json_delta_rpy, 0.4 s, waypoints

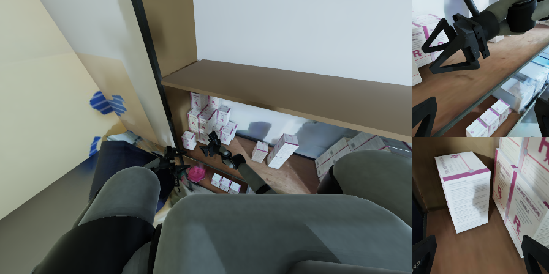R 542 66 97, 64 70 -31, 74 -67 0, 78. L 411 167 122, 30 -94 -15, -95 -30 0, 90. Base. Camera 65 62 657, 69 0 -72, 0 -100 0

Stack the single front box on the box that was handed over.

{"right": {"position": {"x": 11.5, "y": 28.2, "z": -2.8}, "rotation": {"roll": -0.2, "pitch": 0.0, "yaw": 4.7}, "grip": 0.88}, "left": {"position": {"x": 0.1, "y": 0.0, "z": 0.1}, "grip": 1.00}, "base": {"forward": -0.1, "left": -0.1, "turn_left": 0.0}}
